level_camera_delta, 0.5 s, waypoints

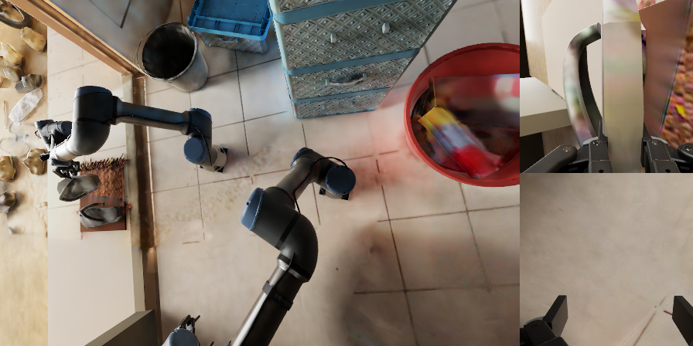R -371 763 -451, 0 100 0, -57 0 82, 88. L -1253 958 93, 7 47 -88, -4 88 47, 26. Camera 1123, -22 97 11, 97 23 0

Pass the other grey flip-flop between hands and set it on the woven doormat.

R500499500501500500500 L500596500500499501482
